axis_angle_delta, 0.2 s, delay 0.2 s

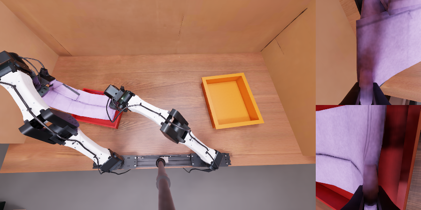R 313 280 70, 11 50 -86, -19 -84 -51, 11. L 333 629 223, -4 53 -85, -44 -78 -46, 12. Camera 63 32 796, 33 -1 -94, -2 -100 0

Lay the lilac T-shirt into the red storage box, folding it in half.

right position: -0.6 1.0 -2.2; rotation: -0.81 0.58 0.06 1.3; gripper: 0.0
left position: -0.2 -1.3 0.5; rotation: -0.20 0.01 0.98 2.9; gripper: 0.0
